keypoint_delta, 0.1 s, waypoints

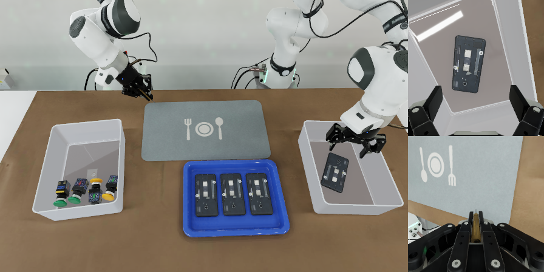R -198 737 712, 47 88 5, -88 47 -9, 11. L 463 701 444, 3 100 -5, -94 5 33, 87. Camera 853, 2 81 58, 100 -2 0

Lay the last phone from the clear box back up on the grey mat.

R500500500490505499510494501 L540532503491495520492505498
